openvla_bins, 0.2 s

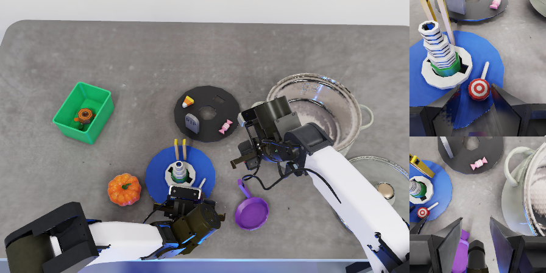R 116 32 837, -19 9 98, 91 -36 21, 36. L -27 147 927, 12 -37 92, 99 16 -7, 41. Camera 904, 1 -48 -88

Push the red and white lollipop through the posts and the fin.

128 128 128 128 128 128 105 127 133 114 128 129 128 122
